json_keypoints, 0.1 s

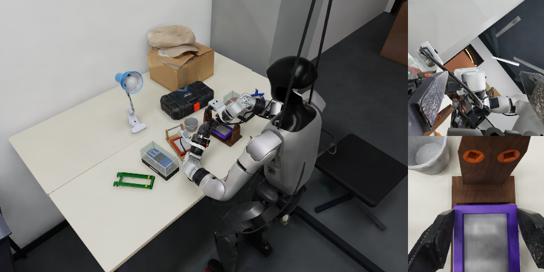R 360 -30 32, 57 3 -82, 6 -100 0, 65. L 279 98 176, 28 -81 51, -64 24 73, 80. Camera -321 718 961, 50 -50 -71, -70 -71 0
{"right": {"points": [291.4, -34.1, 130.3, 357.9, 12.1, 32.0, 362.8, -73.0, 32.3]}, "left": {"points": [246.0, 195.7, 114.3, 247.3, 110.3, 212.4, 311.7, 86.3, 139.3]}}

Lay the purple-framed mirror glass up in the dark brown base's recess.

{"right": {"points": [291.5, -34.2, 130.3, 359.2, -8.7, 32.1, 361.7, -52.5, 32.2]}, "left": {"points": [246.1, 195.6, 114.3, 247.4, 110.2, 212.3, 311.7, 86.2, 139.5]}}
